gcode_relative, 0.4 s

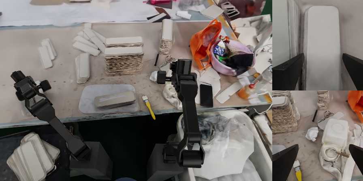R 353 -229 269, 76 1 -65, -1 -100 -3, 86. L 373 606 26, 40 27 -88, 54 -84 -1, 65. Camera -180 -38 947, 54 0 -84, 3 -100 2

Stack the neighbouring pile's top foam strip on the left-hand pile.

T2 G91 G1 X-0.4 Y0.7 Z-0.5 A0.0 B0.0 C0.2 S60.9
